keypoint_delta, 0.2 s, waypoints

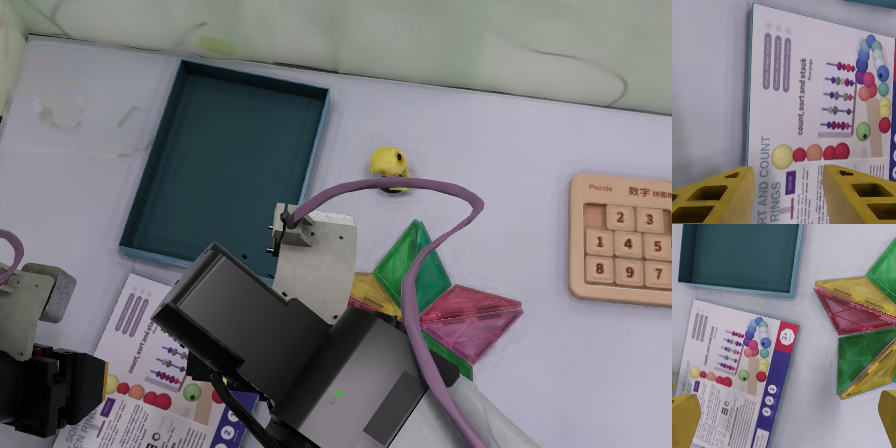R -38 642 153, -15 90 41, 98 19 -6, 91. L -232 753 145, 42 85 31, 90 -35 -24, 35. Camera 817, 0 94 35, 100 0 0

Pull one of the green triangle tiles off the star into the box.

R537476532499526434509506482 L499500500497501501505498499
